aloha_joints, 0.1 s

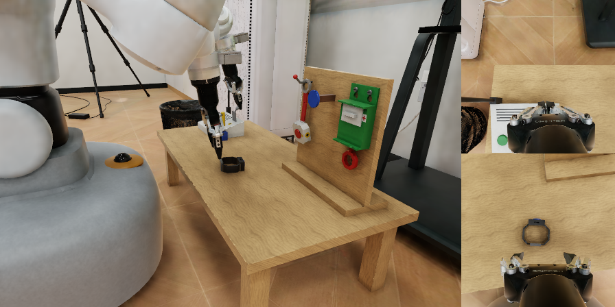R joints -12 59 -47 102 139 -13 87, 420 -60 283, 14 -1 -99, -18 -98 -1, 81. L joints -37 -60 107 -75 -151 27 -32, 626 236 320, 31 2 -95, 3 -100 -2, 4. Camera 162 -740 559, 37 85 -36, 92 -40 0
[-0.642, -1.040, 1.864, -1.311, -2.628, 0.472, -0.555, 0.04, -0.208, 1.035, -0.816, 1.773, 2.430, -0.229, 1.517, 0.80]

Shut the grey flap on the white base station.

[-0.663, -0.955, 1.871, -1.512, -2.543, 0.277, -0.585, 0.03, -0.150, 1.104, -0.866, 1.699, 2.464, -0.164, 1.512, 0.81]
